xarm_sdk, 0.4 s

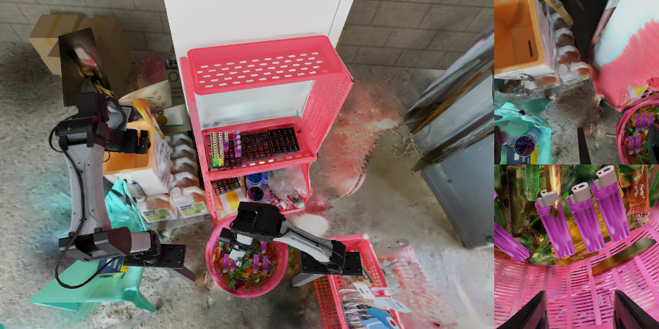R 129 -4 -236, 31 0 -95, 38 91 13, 45. L 272 347 303, 47 -2 -88, -2 -100 1, 98. Camera -161 -19 981, 48 2 -88, 4 -100 0
right.set_servo_cartesian([128.6, -3.7, -236.0, 172.3, 16.3, 155.1])
right.set_gripper_position(389)
left.set_servo_cartesian([271.7, 346.8, 303.2, 179.1, -28.1, -0.7])
left.set_gripper_position(849)

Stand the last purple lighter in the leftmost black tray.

right.set_servo_cartesian([129.7, 0.5, -298.0, 177.4, 15.2, 166.8])
right.set_gripper_position(391)
left.set_servo_cartesian([271.9, 346.7, 303.5, 179.2, -28.2, -0.7])
left.set_gripper_position(850)
